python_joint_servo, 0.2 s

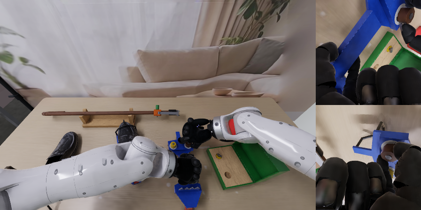R joints -49 -38 27 -87 -67 -42 -4, 440 -136 92, -21 11 -97, -56 -83 3, 20, tips -8 -135 200, 10 -161 199, -4 -124 119, -5 -129 104, 21 -117 96. L joints 46 -66 -8 -94 99 -31 2, 330 -112 71, 10 1 -100, 5 -100 0, 28, tips -17 138 204, 4 168 192, -4 128 108, 4 136 94, 15 128 80. Camera 161 -10 622, 70 1 -72, 0 -100 -1
right.servo_j([-0.847, -0.668, 0.479, -1.519, -1.161, -0.733, -0.062])
right.gripper.move(0.020)
right.move_thumb(-0.008, -0.135, 0.200)
right.move_index(0.010, -0.161, 0.199)
right.move_middle(-0.004, -0.124, 0.119)
right.move_ring(-0.005, -0.129, 0.104)
right.move_little(0.021, -0.117, 0.096)
left.servo_j([0.795, -1.147, -0.133, -1.637, 1.726, -0.545, 0.032])
left.gripper.move(0.028)
left.move_thumb(-0.017, 0.138, 0.204)
left.move_index(0.004, 0.168, 0.192)
left.move_middle(-0.004, 0.128, 0.108)
left.move_ring(0.004, 0.136, 0.094)
left.move_little(0.015, 0.128, 0.080)

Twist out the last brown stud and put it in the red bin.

right.servo_j([-0.777, -0.720, 0.439, -1.399, -1.342, -0.871, -0.290])
right.gripper.move(0.000)
right.move_middle(-0.004, -0.123, 0.120)
left.gripper.move(0.000)
left.move_index(0.004, 0.168, 0.193)
